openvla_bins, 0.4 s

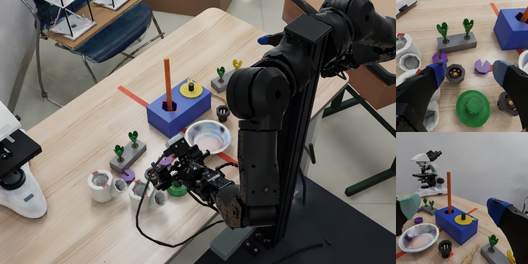R 174 -220 1399, -97 -14 -19, -2 -74 67, 90. L -86 67 1307, -60 -29 74, 76 -49 43, 62. Camera 1126, 0 -67 -74

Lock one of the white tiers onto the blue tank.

128 128 128 128 128 128 230 125 155 105 120 119 109 185
